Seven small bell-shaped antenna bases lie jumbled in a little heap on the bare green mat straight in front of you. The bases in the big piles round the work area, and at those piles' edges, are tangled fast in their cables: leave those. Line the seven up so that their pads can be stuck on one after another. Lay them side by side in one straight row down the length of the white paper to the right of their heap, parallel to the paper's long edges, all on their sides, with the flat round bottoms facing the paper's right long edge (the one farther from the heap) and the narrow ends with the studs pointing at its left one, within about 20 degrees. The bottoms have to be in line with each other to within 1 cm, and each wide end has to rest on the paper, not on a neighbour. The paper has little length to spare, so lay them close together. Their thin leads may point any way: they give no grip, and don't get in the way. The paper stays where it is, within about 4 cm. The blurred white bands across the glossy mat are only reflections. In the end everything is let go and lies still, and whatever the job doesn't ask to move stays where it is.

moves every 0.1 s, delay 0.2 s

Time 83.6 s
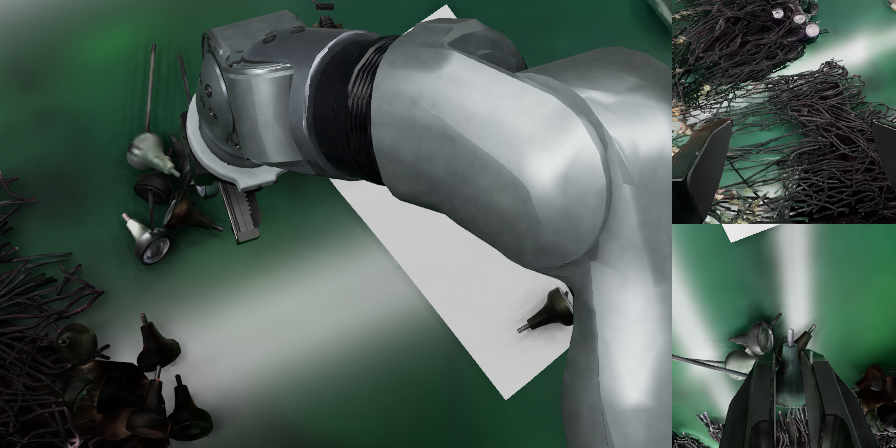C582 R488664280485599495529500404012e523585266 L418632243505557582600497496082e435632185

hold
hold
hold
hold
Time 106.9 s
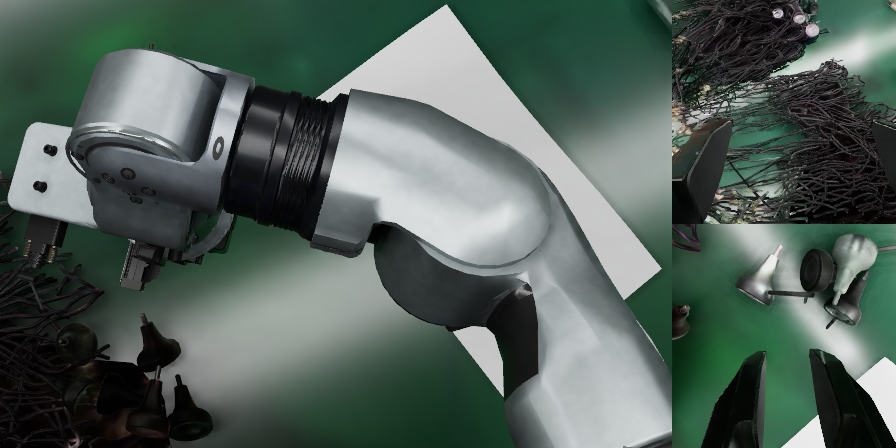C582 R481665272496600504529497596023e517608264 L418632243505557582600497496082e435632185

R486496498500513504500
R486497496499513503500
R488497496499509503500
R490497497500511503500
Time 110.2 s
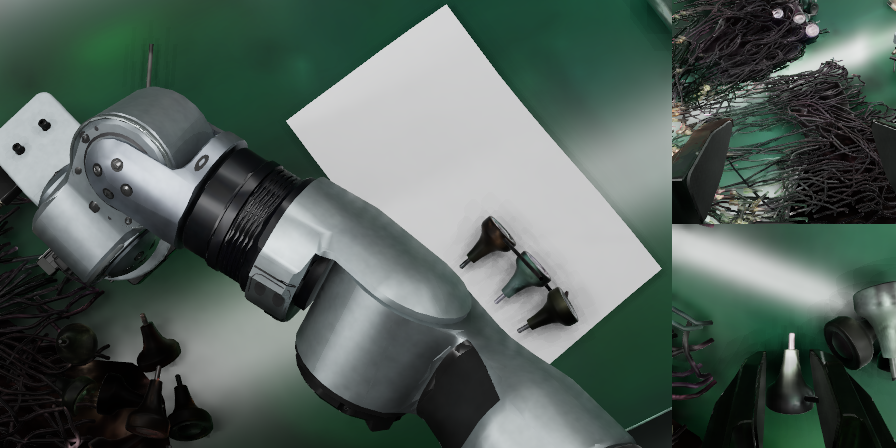C582 R471678273492599510573499569023e510618255 L418632243505557582600497496082e435632185

R502502499499500500492
R502503498
R502503499
R502502499
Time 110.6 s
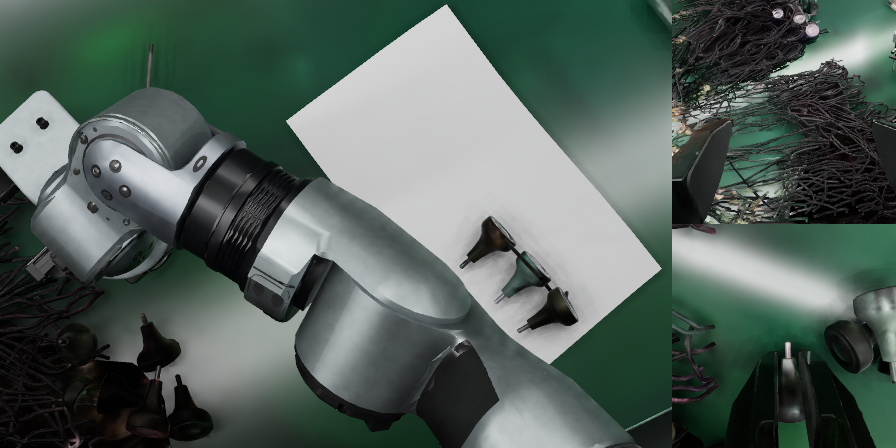C582 R471678273491599511573499568010e509618255 L418632243505557582600497496082e435632185

R502494499
R502486499
R501473499
R496463499
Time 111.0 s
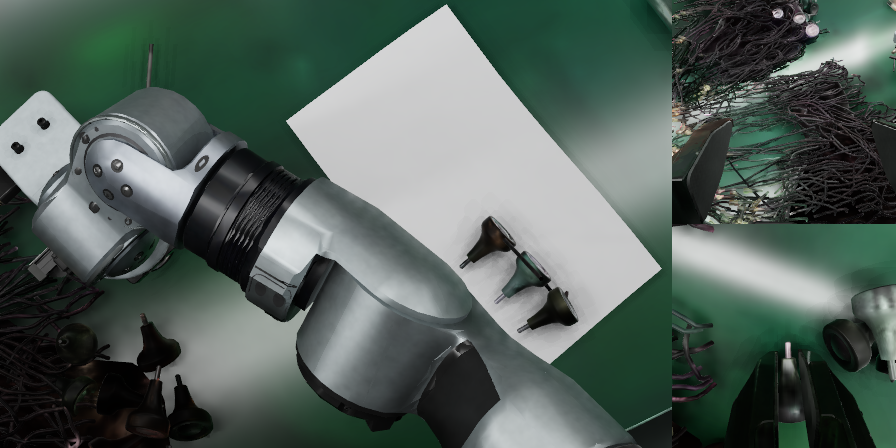C582 R472677273492599511573498568010e510618255 L418632243505557582600497496082e435632185

R495471498499500503491
R495484498499500503491
R496494499
R496496499
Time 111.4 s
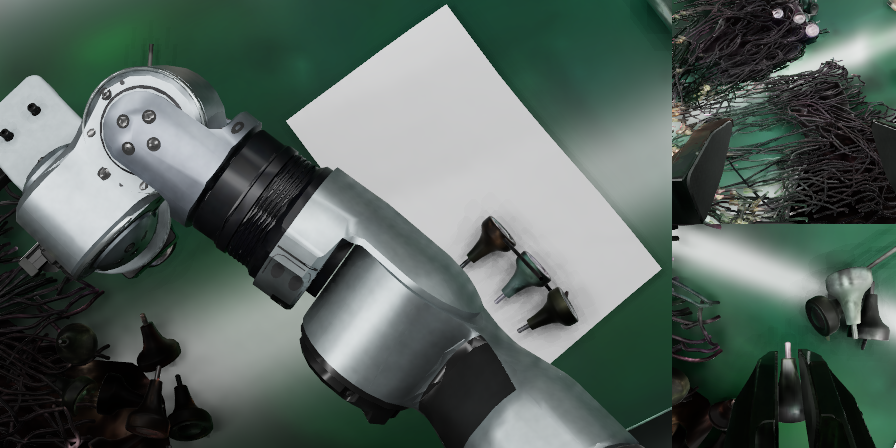C582 R472669273494599511573497568010e511618256 L418632243505557582600497496082e435632185

R496497500
R496497500
R497497500
R498498501
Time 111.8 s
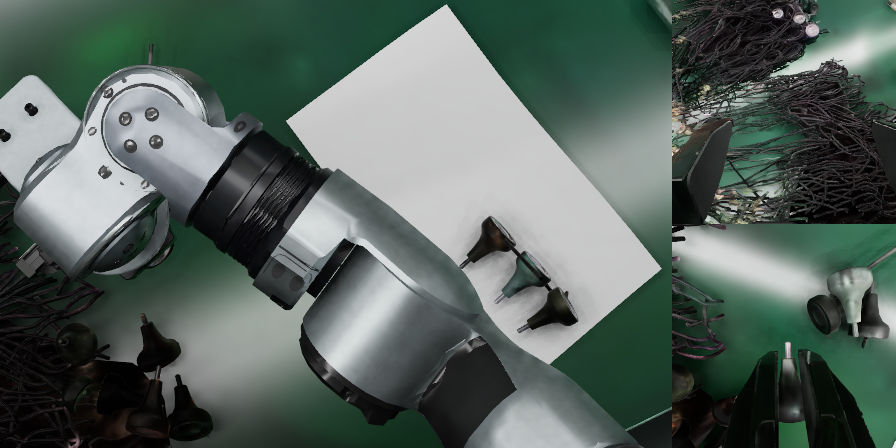C582 R472668273493599510573498568010e511618256 L418632243505557582600497496082e435632185

R499498501
R499498500
hold
hold
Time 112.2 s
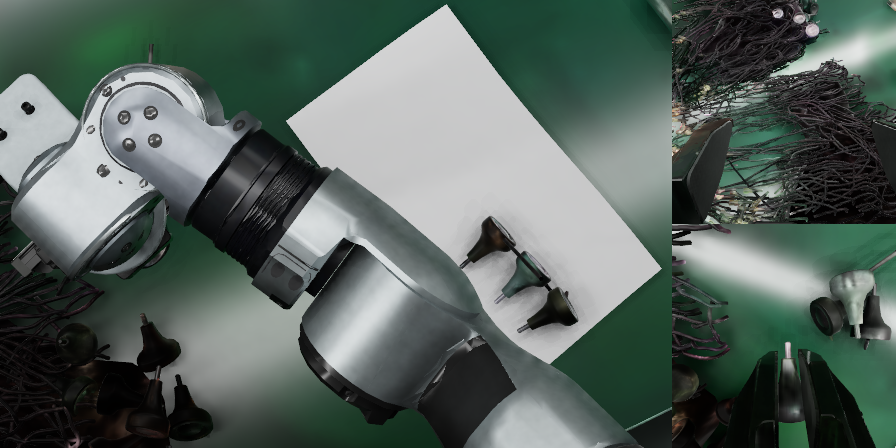C582 R472668273492599510573499568010e511618256 L418632243505557582600497496082e435632185

hold
hold
R513501501499492500492
R527501502499484499492
R534500501498479498492
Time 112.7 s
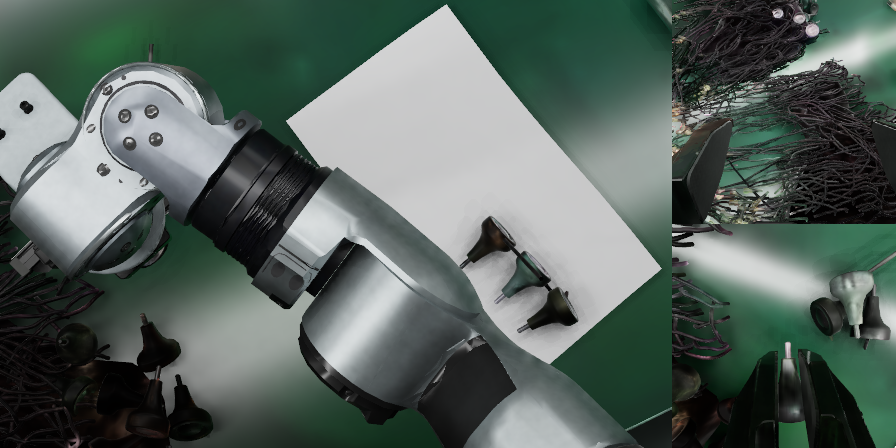C582 R472667273492599510573499569010e512618257 L418632243505557582600497496082e435632185

R535499500498477497492
R534500497497476496492
R534502494496476494492
R532503493495476493492
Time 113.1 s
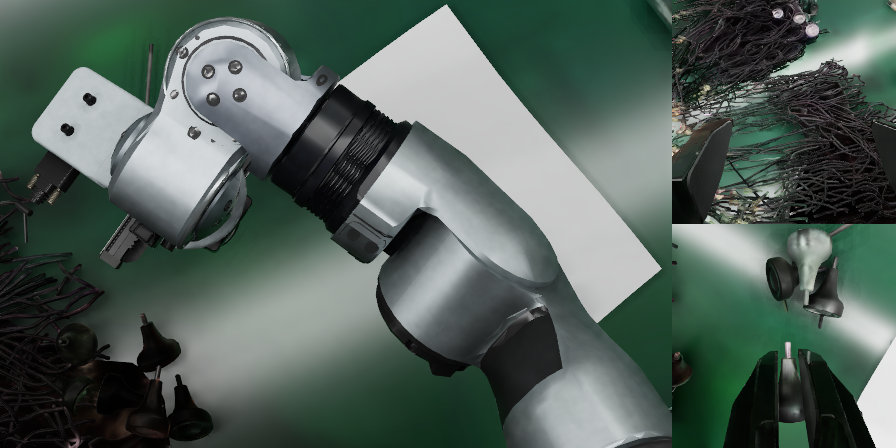C582 R484667276492599508556498583010e520618262 L418632243505557582600497496082e435632185

R533504497497476492492
R534504502500477493492
R533503504501478495492
R530501505501478498492
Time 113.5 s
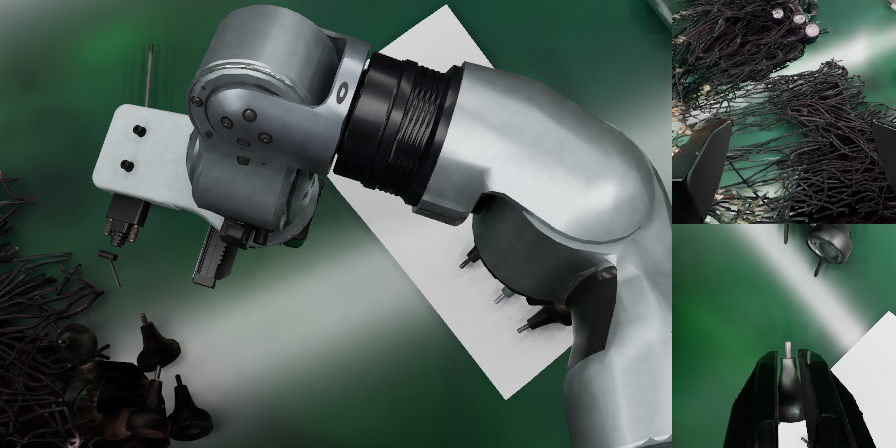C582 R495667273497600499530502595010e529609267 L418632243505557582600497496082e435632185

R528501506502478499492
R525501505502477502492
R524502504501477504492e529477498
R524501506501478506492e532478495
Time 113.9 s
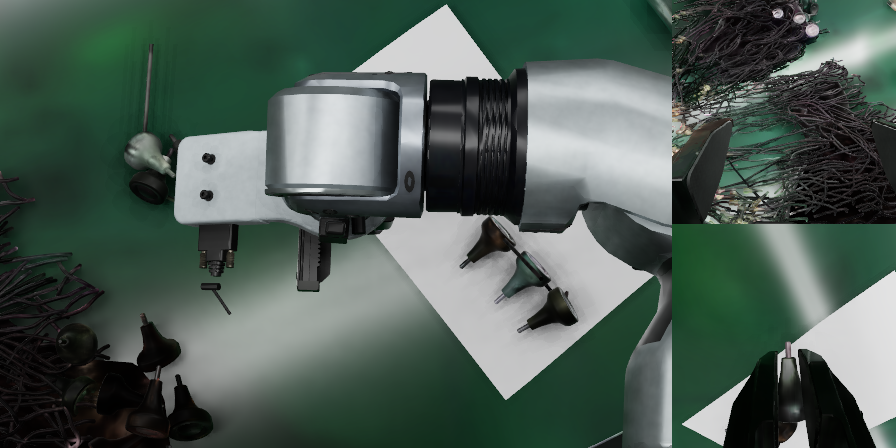C582 R506667274500600499504501600010e539603269 L418632243505557582600497496082e435632185

R521502502500477507492
R519502503499477508492
R517501505500476508492
R515501506500476507492
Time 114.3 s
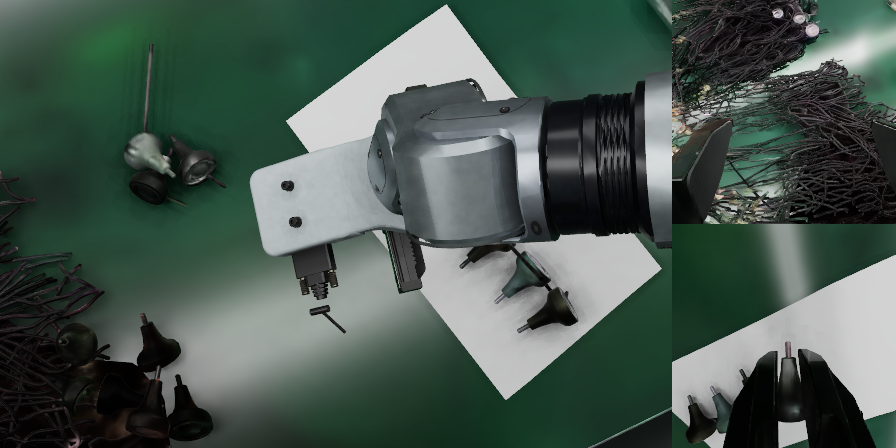C582 R515667274494600497479502598010e550596267 L418632243505557582600497496082e435632185

R515500505499476507492
R513505505499476505492
R513509506500477503492
R509514506501485501492
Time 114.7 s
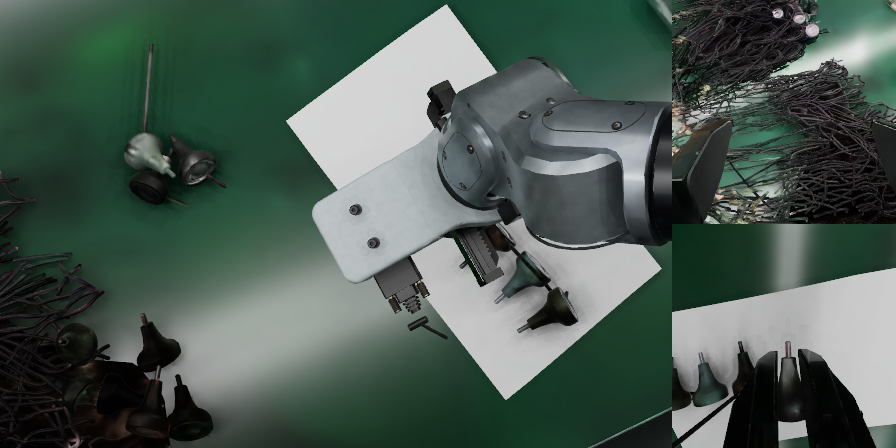C582 R521667274486599491452502588010e558593263 L418632243505557582600497496082e435632185

R507514507502493500492
R505513507
R503511507
R503510506
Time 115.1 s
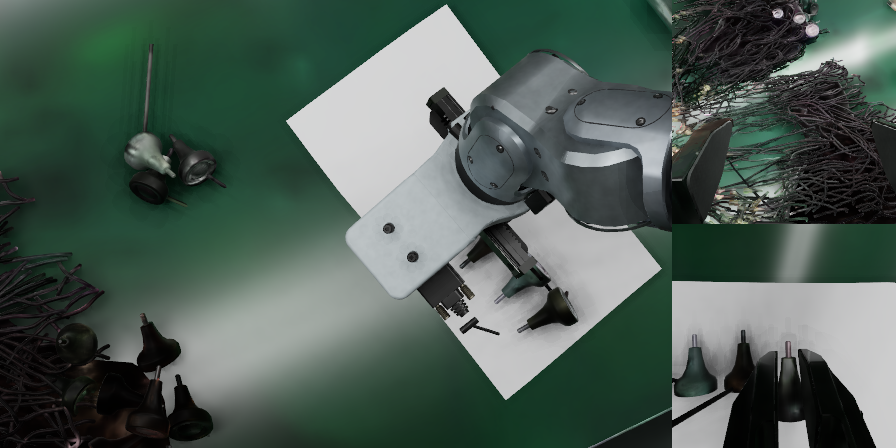C582 R523671274486598487438502578010e559595262 L418632243505557582600497496082e435632185

R504509507
R504509507
R504509507
R504506506e503508498
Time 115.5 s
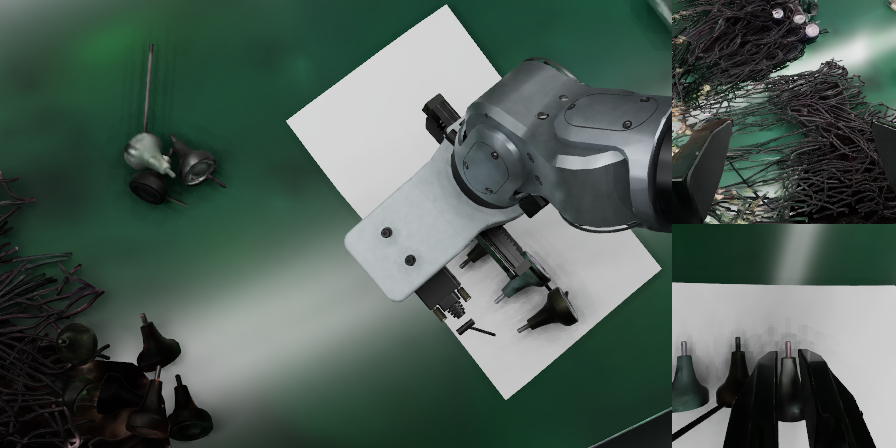C582 R522674274486598487438502578010e558597263 L418632243505557582600497496082e435632185

R504503506e504506498
R502500508
R502499509503501500492
R503500508
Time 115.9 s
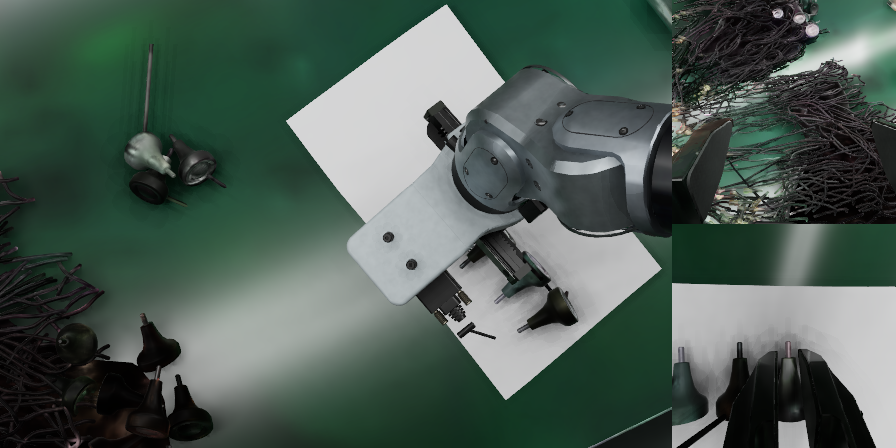C582 R523677274486598486438502578010e559599263 L418632243505557582600497496082e435632185

R503500507
R503500505
R502500503
hold
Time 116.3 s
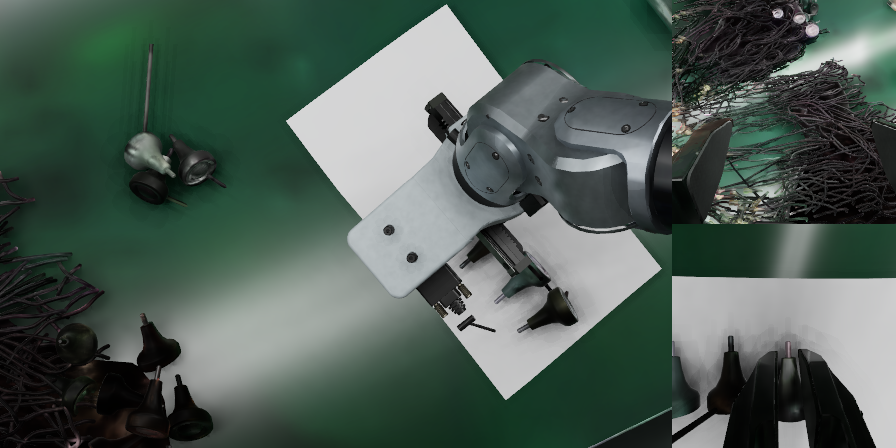C582 R523676275486598488438501578010e559599263 L418632243505557582600497496082e435632185

hold
hold
hold
R500501499
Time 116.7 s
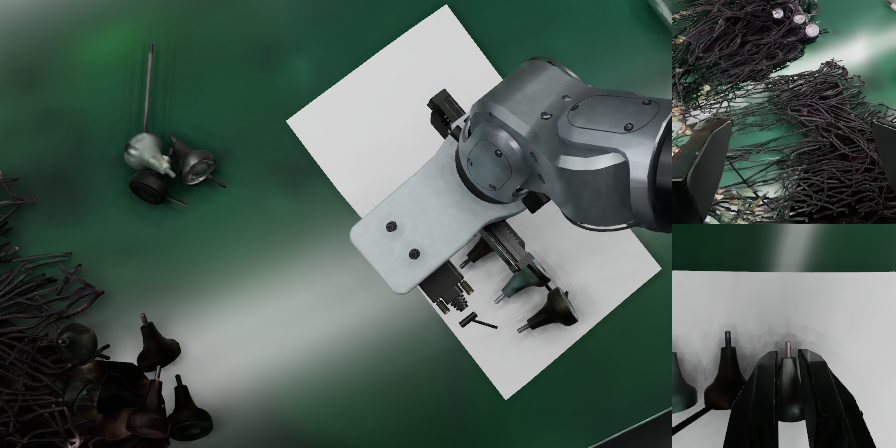C582 R523676276486598489438500579010e559599263 L418632243505557582600497496082e435632185

R500502499
R500502499500500500514
R500501500500500500510
R499501500500500500506
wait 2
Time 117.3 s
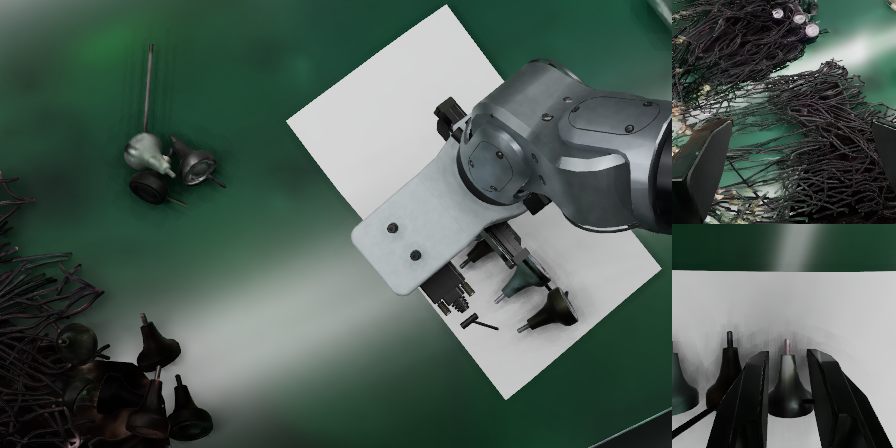C582 R524677275486598489438500579020e559599263 L418632243505557582600497496082e435632185

hold
R500494499
R500488500
R499480499
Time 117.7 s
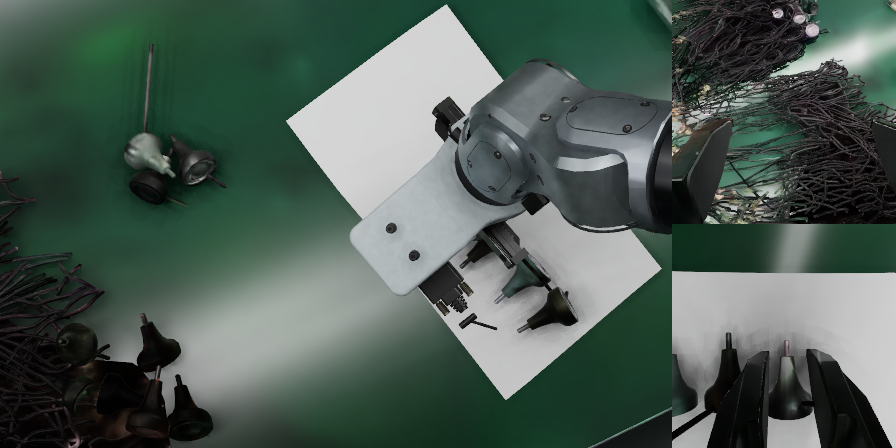C582 R524677276486598489438500579019e559599262 L418632243505557582600497496082e435632185

R498476499
R484481500499508500514
R470488503498516499514
R464493505497522498509
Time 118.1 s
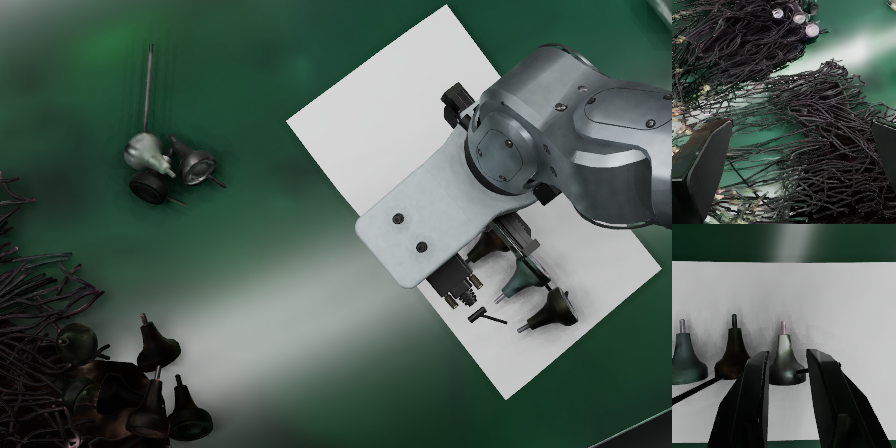C582 R524671277487599490439500579022e560596262 L418632243505557582600497496082e435632185

R466494507498525498500
R469494509498526498500
R469494509498525499500
R471494509498525499500e475513506
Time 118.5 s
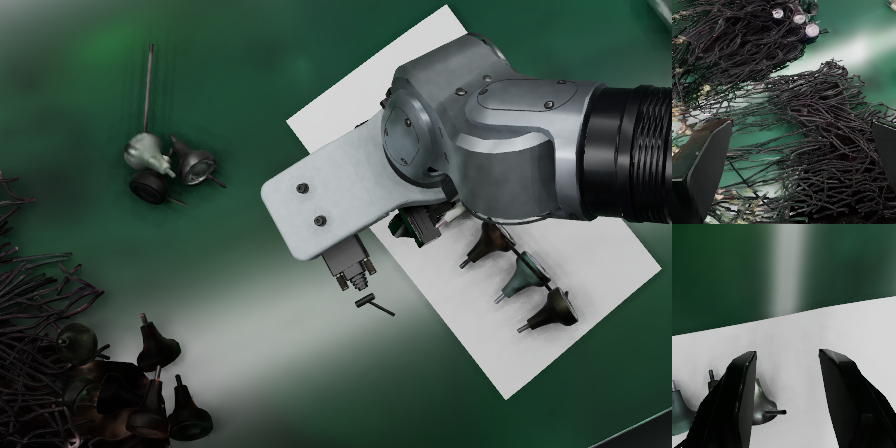C582 R512669277487599490458504591033e551598266 L418632243505557582600497496082e435632185

R471495508498525500500e474514504
R474495509498525500500
R476494508498525500500
R478495507497525500500
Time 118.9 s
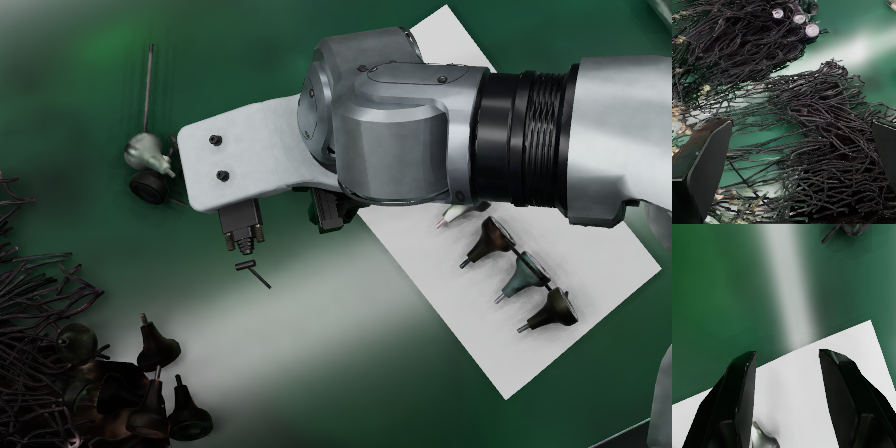C582 R501669279486599492485506599033e541602268 L418632243505557582600497496082e435632185

R478496504497524500500
R482497505497525500500
R484497504497524500500
R490497504498516501500
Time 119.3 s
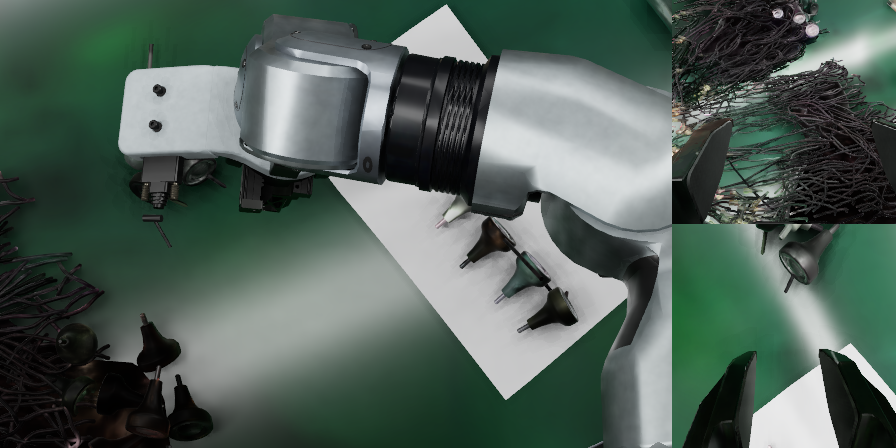C582 R493668281484599494514508599033e533606268 L418632243505557582600497496082e435632185

R491496503498515501500
R490497502498515501500
R490497500497514501500
R492497501498515501500
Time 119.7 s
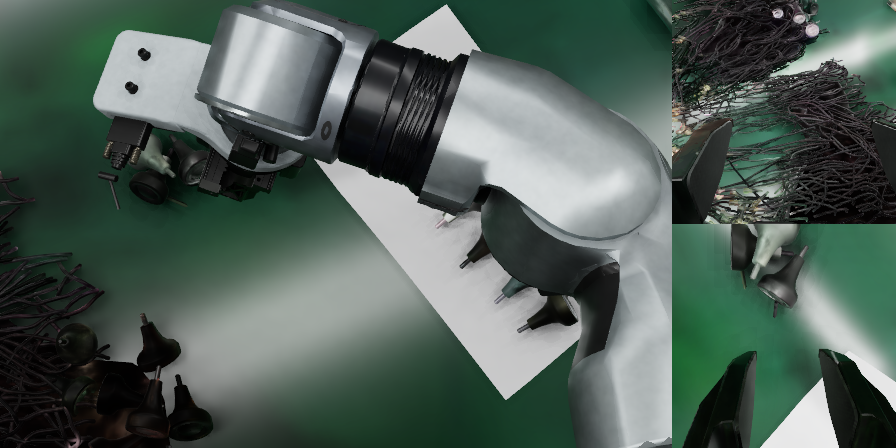C582 R489668283483599496535510593033e528609267 L418632243505557582600497496082e435632185

R491497501498516501500
R492497500498514502500e495498499
R493496501498516502500e498499500
R491496499498519503500
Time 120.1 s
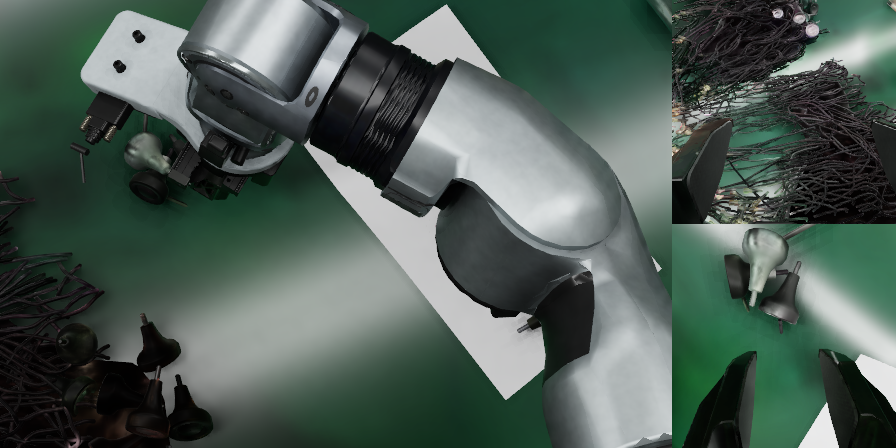C582 R487668283483598497552512585033e524611266 L418632243505557582600497496082e435632185

R490496498497521503500
R491495497496522504500
R493494499498514503500
R491492499499506504500
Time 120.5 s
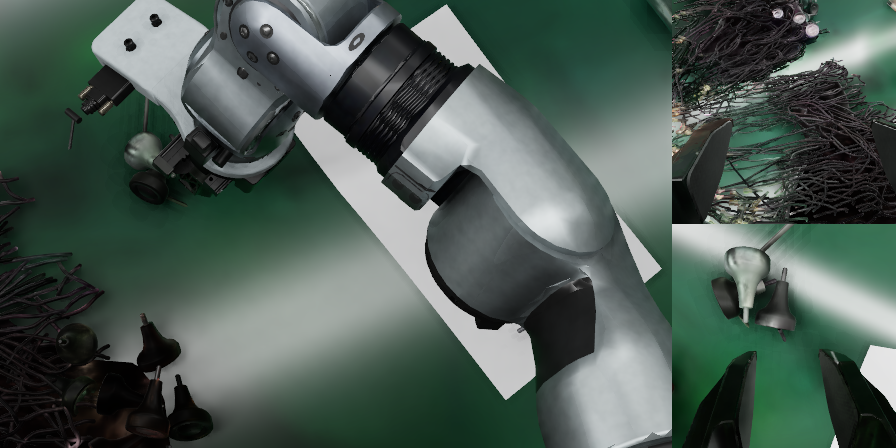C582 R486669283482598499571513570033e524613265 L418632243505557582600497496082e435632185

R494493500
R495495499
R494496499
R495496499
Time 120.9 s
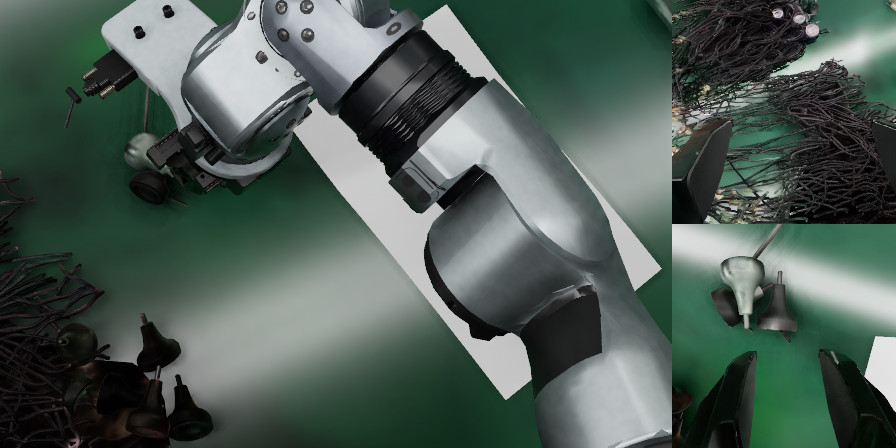C582 R485668283481598500577515562033e525616264 L418632243505557582600497496082e435632185

R496496500
R497497500
R498498500
hold
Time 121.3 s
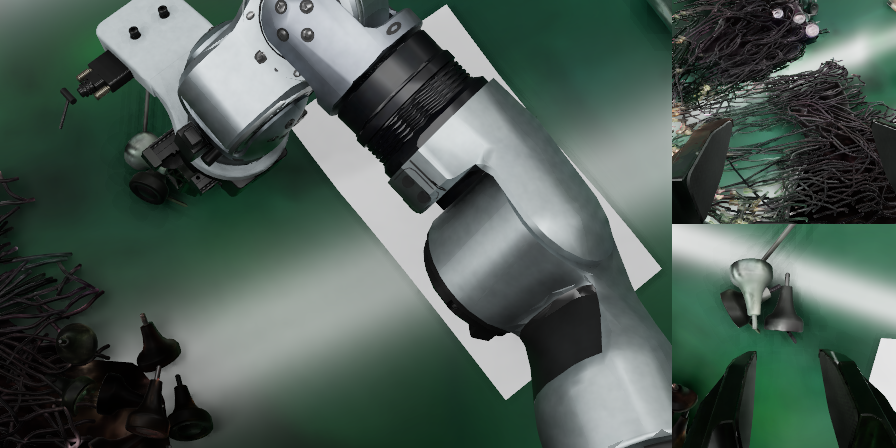C582 R484668283479598499576517563033e525616264 L418632243505557582600497496082e435632185

hold
hold
hold
R497507501
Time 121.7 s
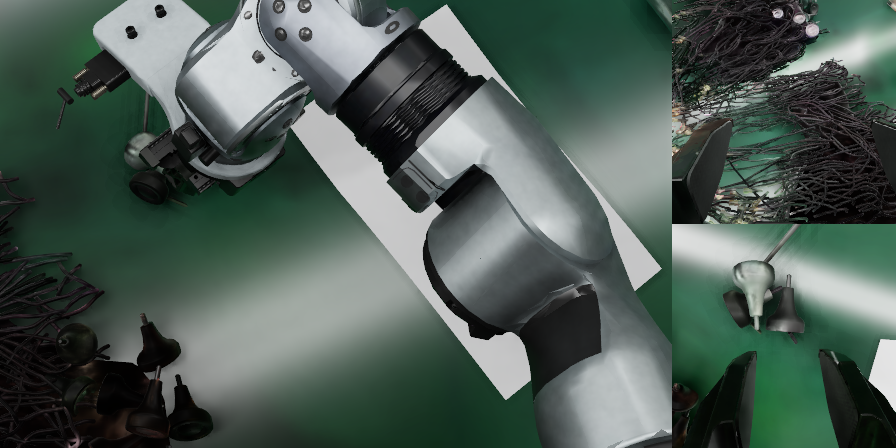C582 R484667283479598500576516563033e524615264 L418632243505557582600497496082e435632185

R495514502
R497520504
R501522504
R501519503
R501516504
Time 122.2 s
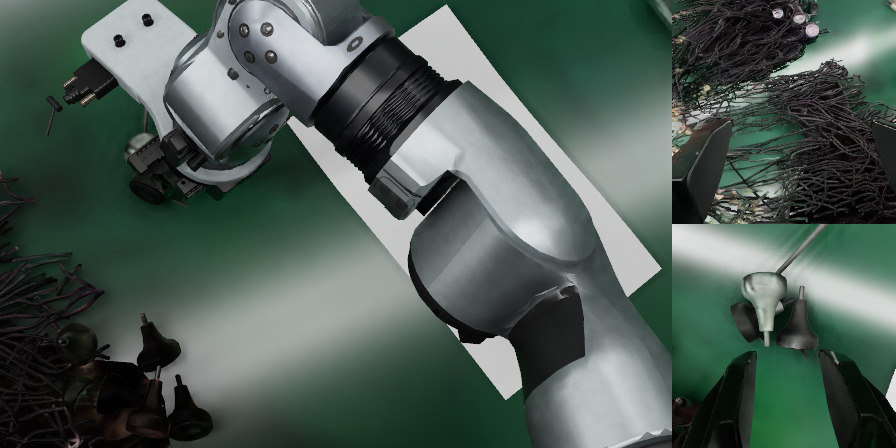C582 R481671282478597499575518563033e522615264 L418632243505557582600497496082e435632185

R501512502
R502508504
R503505503501500498485
R503503503501500498485
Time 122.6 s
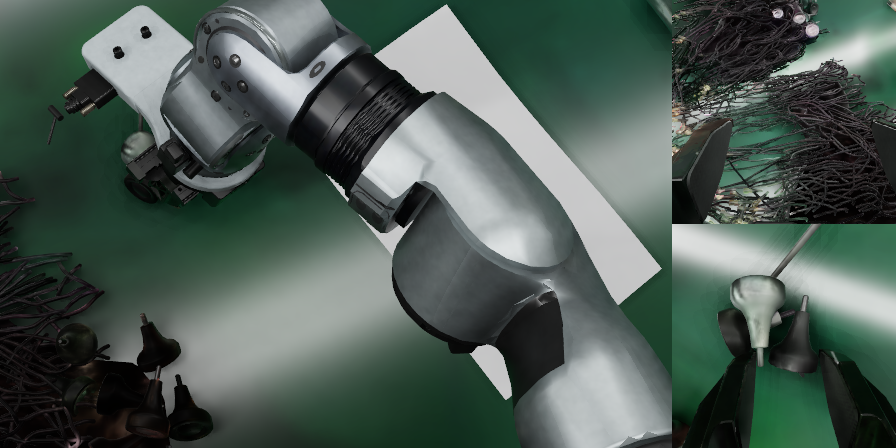C582 R481676282478597499575518563033e520615263 L418632243505557582600497496082e435632185

R504502502501501499492
R504502502501501499492
R503502501500501499492
R503502502
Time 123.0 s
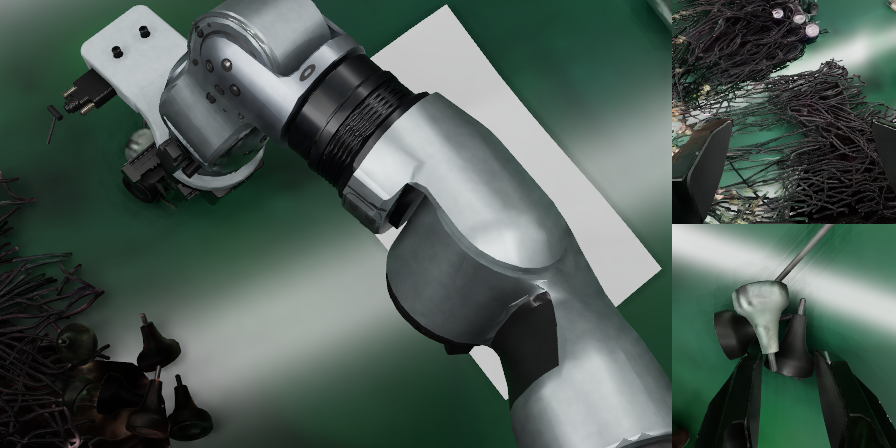C582 R480676283478598499575517564027e520615263 L418632243505557582600497496082e435632185

R504495502
R503487501
R501474499
R496464495498499502490
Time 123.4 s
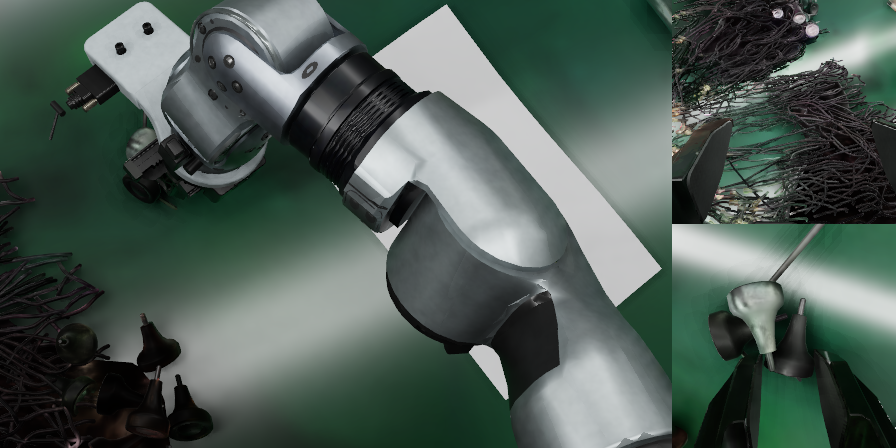C582 R482676284480598501576515563027e520615263 L418632243505557582600497496082e435632185

R495472495498498503490
R495484497499499503490
R495493498
R495496498
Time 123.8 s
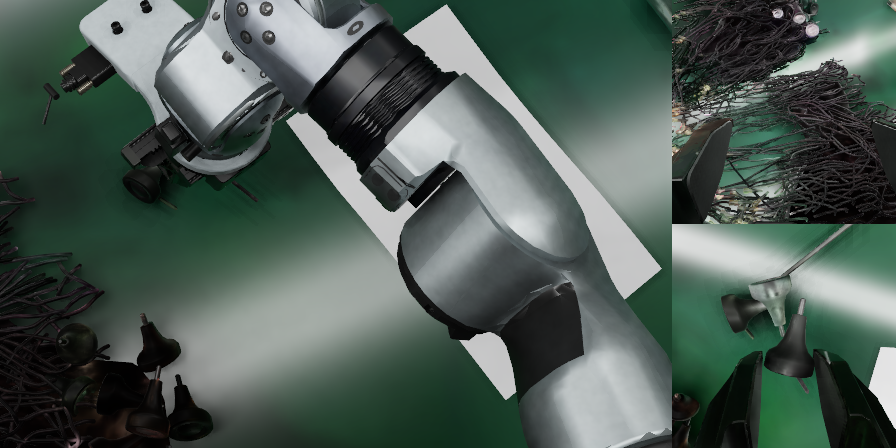C582 R483668284481598501577514563027e522613264 L418632243505557582600497496082e435632185

R496497497
R496498497
R497498497
R499499498
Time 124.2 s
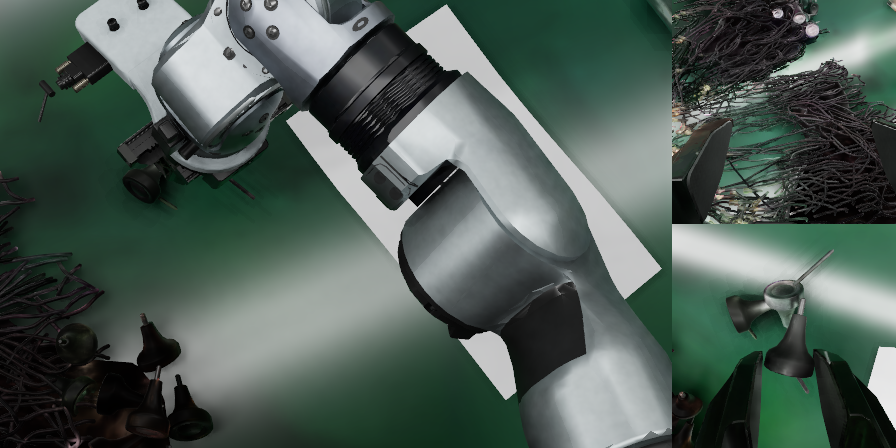C582 R482666284481598501577514563027e522613264 L418632243505557582600497496082e435632185

hold
hold
hold
hold
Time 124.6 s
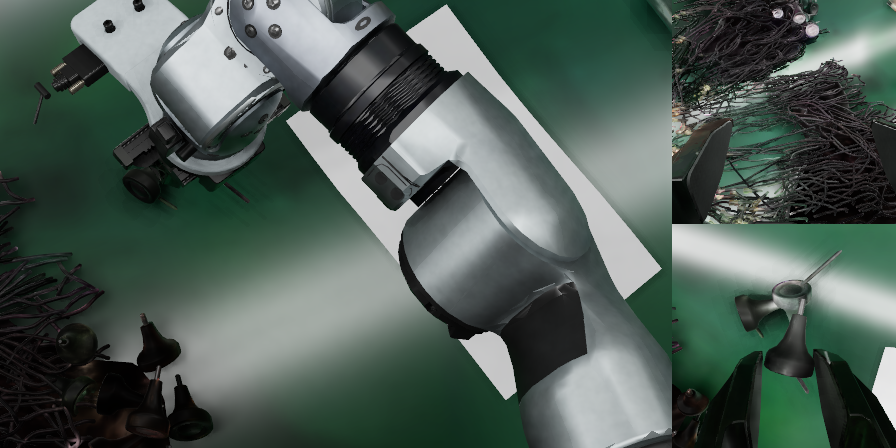C582 R481666283479598500576516563027e522613264 L418632243505557582600497496082e435632185

R509500502500491500490
R517500504501483499490
R527502508504477496490
R526502507505476496490
R525502507505475497490
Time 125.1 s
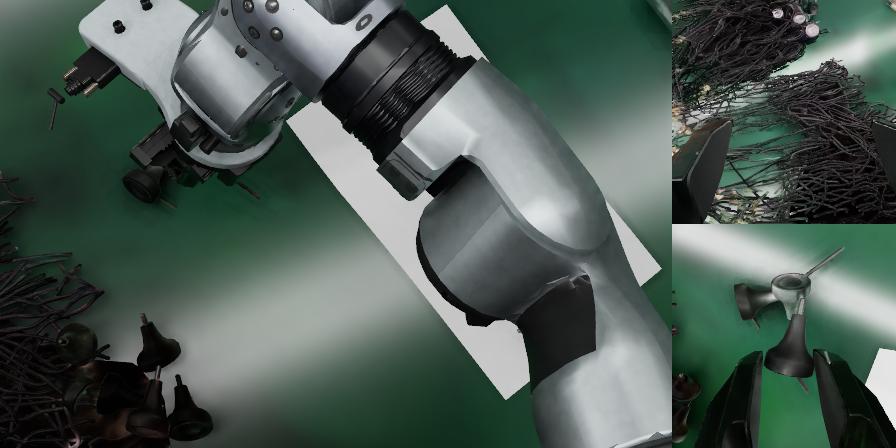C582 R484666283477597496568519571027e524611266 L418632243505557582600497496082e435632185

R525502509505475497490
R523501508504475498490
R523501508505475498490
R522501508505475499490
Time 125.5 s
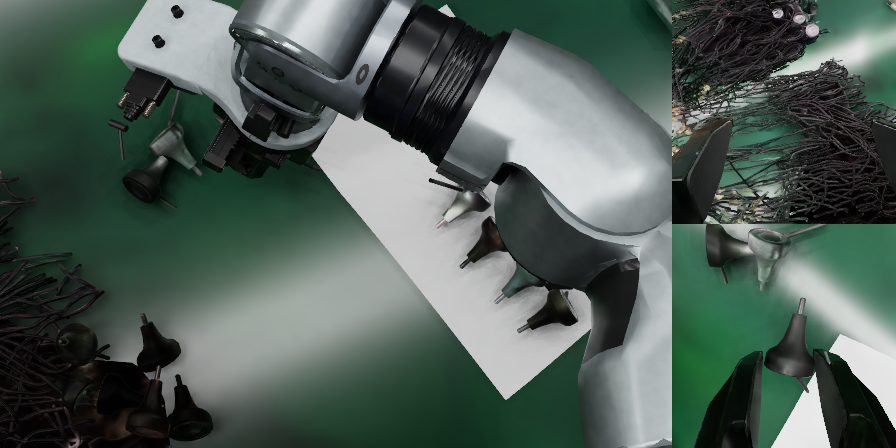C582 R493666285480598493545515588027e531607268 L418632243505557582600497496082e435632185

R521501509505475499490
R521500510505476499490
R519500509505475500490
R520499511505476500490
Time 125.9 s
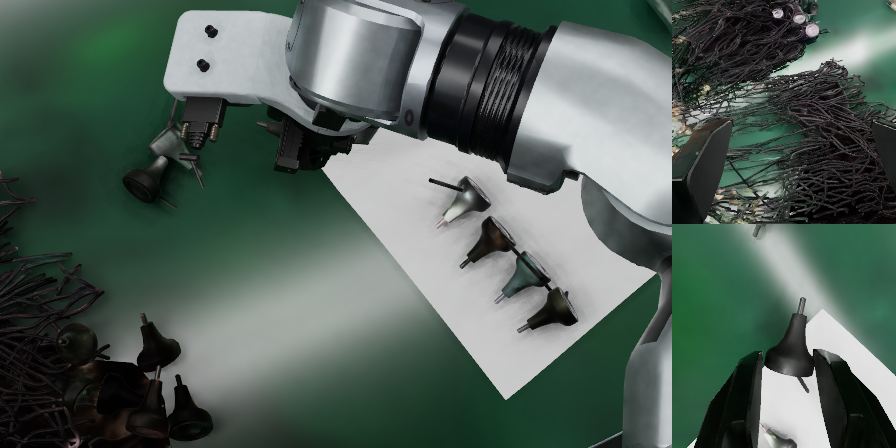C582 R500666286483598491518512598027e538603269 L418632243505557582600497496082e435632185

R518499511505475500490
R517498511505476501490
R517498511505475501490
R516498510505475501490
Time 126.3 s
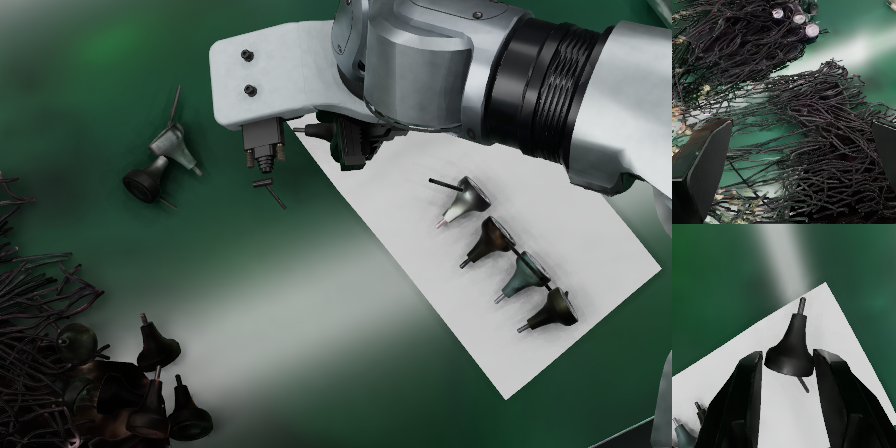C582 R507667287485598488489510599027e543600268 L418632243505557582600497496082e435632185

R516499509505475501490
R515500509505476501490
R515501508504476501490
R515500509504476501490
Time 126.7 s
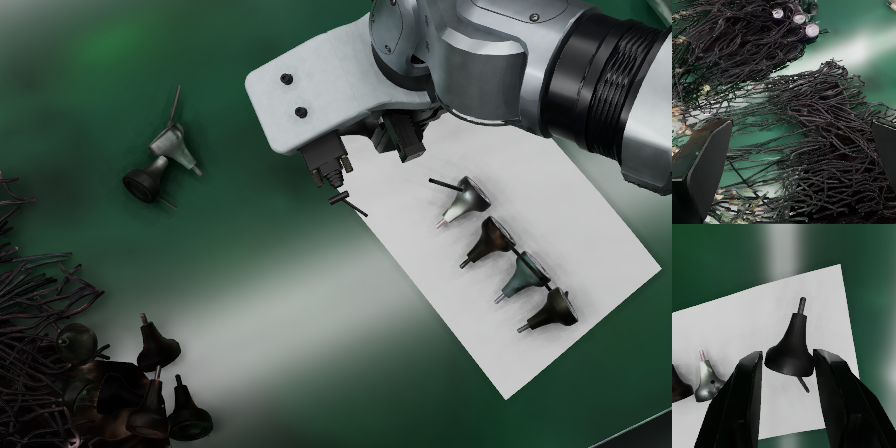C582 R512666289486598487460506591027e548598267 L418632243505557582600497496082e435632185

R515500509504476501490
R514504509504476501490
R512508508503476501490
R510512508503485500490
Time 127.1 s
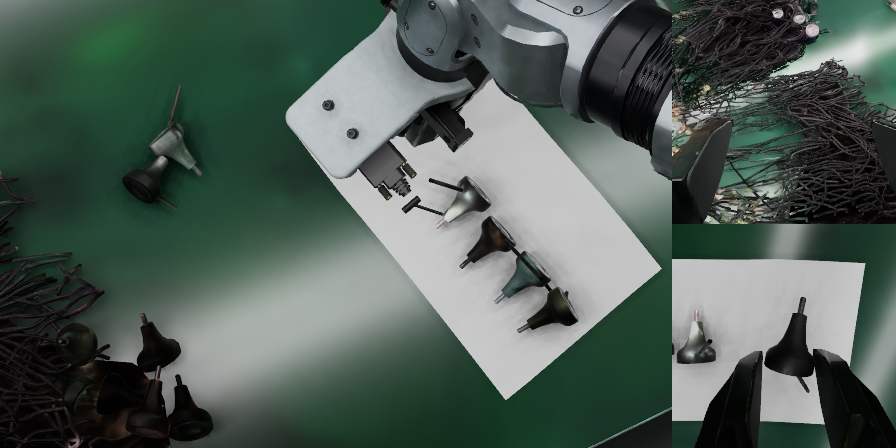C582 R515667290487598486435502576027e550599267 L418632243505557582600497496082e435632185

R507512506502493499490
R506512506
R505510506
R505509507502501499490
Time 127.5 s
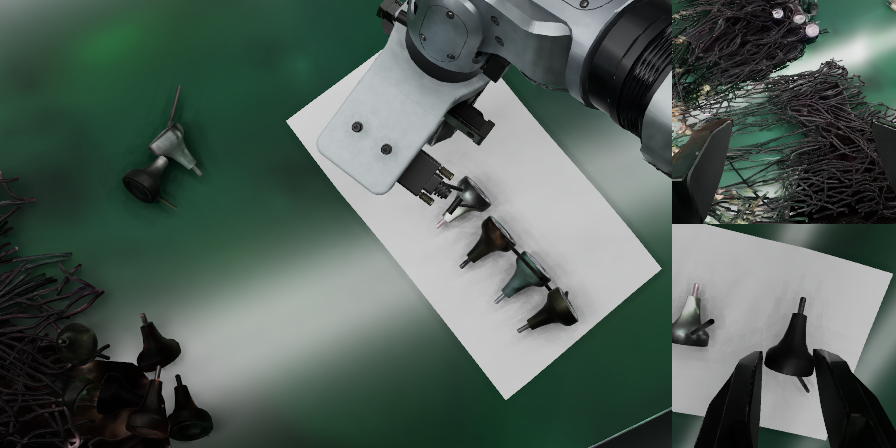C582 R517670290488598484423501563027e549602267 L418632243505557582600497496082e435632185

R505508506502501499490
R506508506502501498490
R506508506502501498490
R506506506502501498490
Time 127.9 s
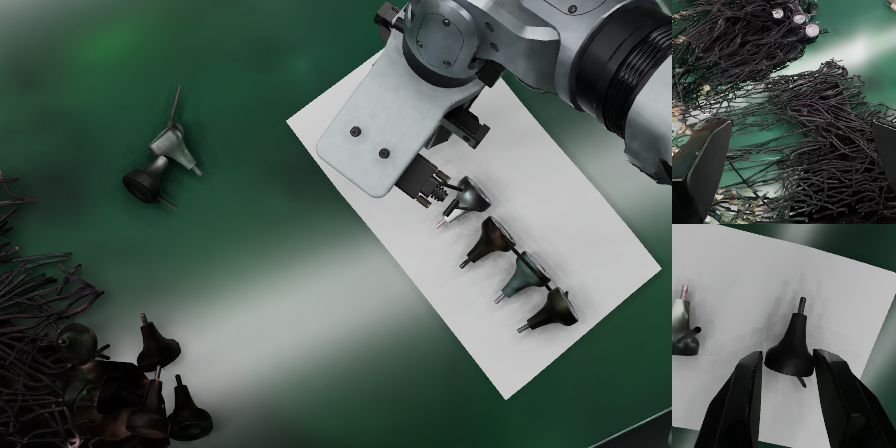C582 R516674290488598484422501563027e548604267 L418632243505557582600497496082e435632185

R506503505
R505501505
R505501505
R505501505e504504498
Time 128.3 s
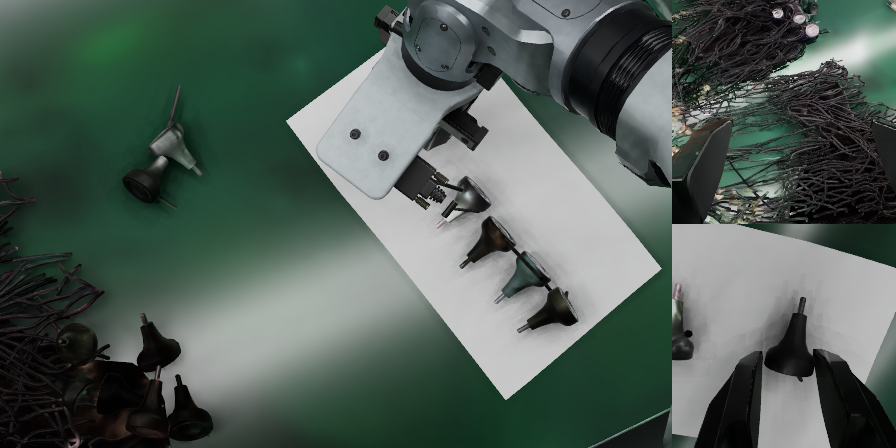C582 R516675290488598484422501563027e547605267 L418632243505557582600497496082e435632185

R506501505e504504498
R503499504
R503499504
R502499503
R501499502
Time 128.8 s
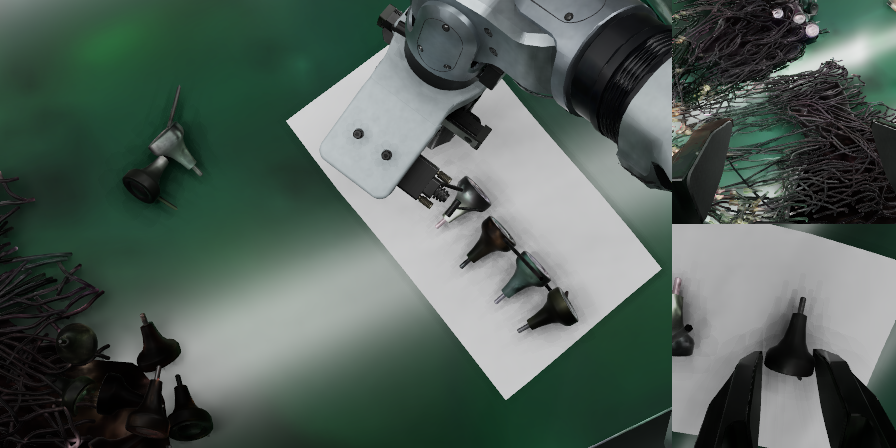C582 R517676291489598485422501563027e548606267 L418632243505557582600497496082e435632185

R501499502
hold
hold
hold
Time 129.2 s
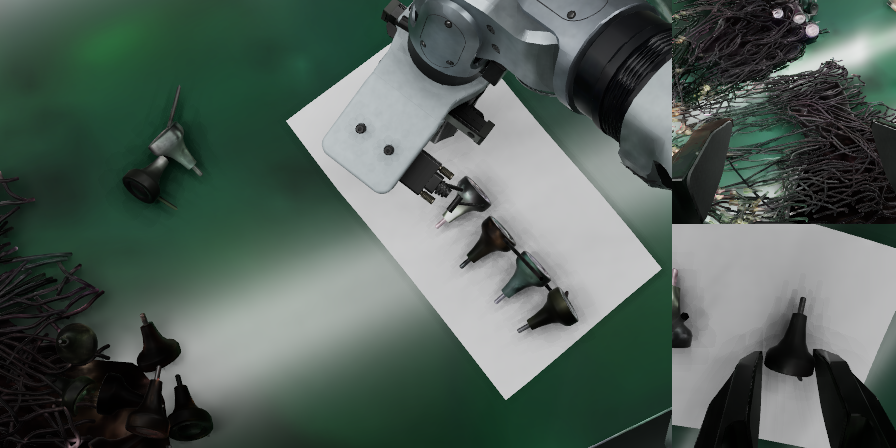C582 R518675292489598486423501564027e548606267 L418632243505557582600497496082e435632185

hold
R501501498
R501501497
R500501498500500500514
R500501498500500500505
hold
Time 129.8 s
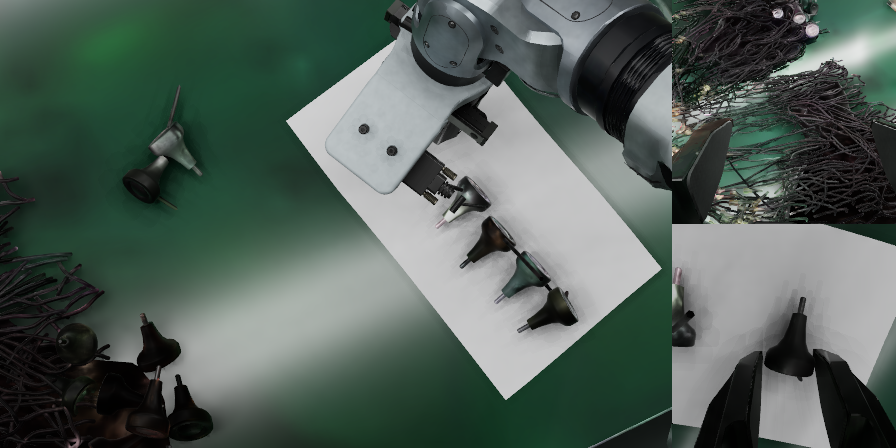C582 R518675291489598486423501564028e548606267 L418632243505557582600497496082e435632185

hold
hold
hold
hold
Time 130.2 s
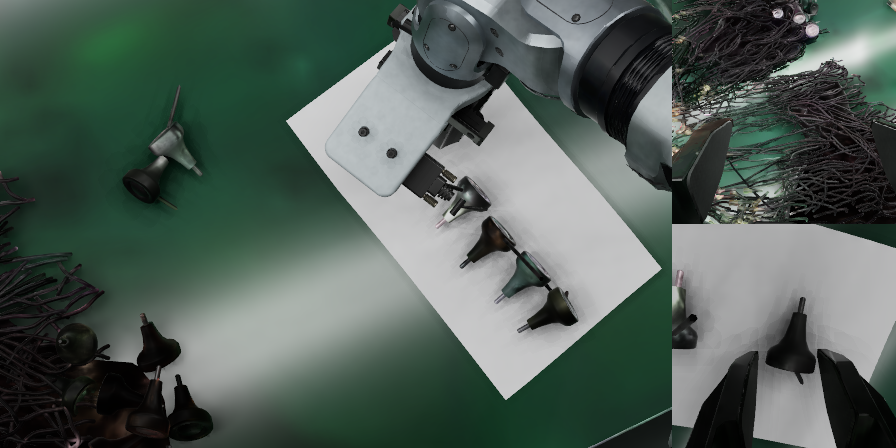C582 R518675291489598486423501564031e549605266 L418632243505557582600497496082e435632185

R500494500
R500488500
R499483500
R497481500
R484485497501493501493
R471490495502485500493
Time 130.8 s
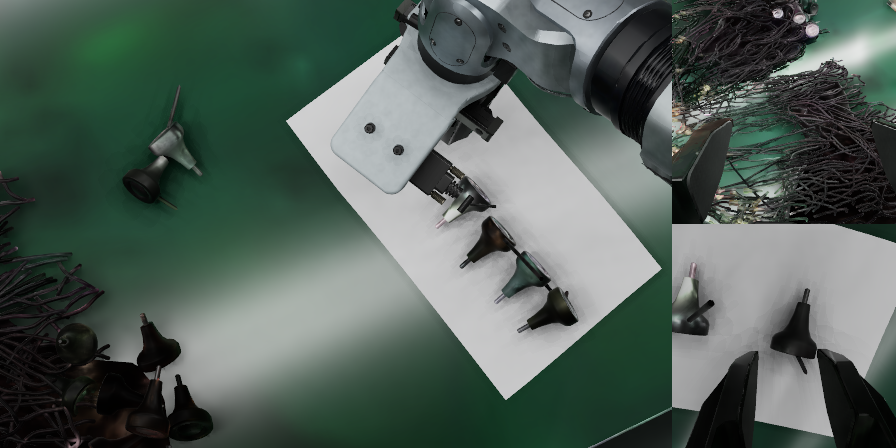C582 R519672291491599486423502564031e549604267 L418632243505557582600497496082e435632185

R466494495504479499500
R469495496505478498500
R474496498505479497500
R474497498505479497500
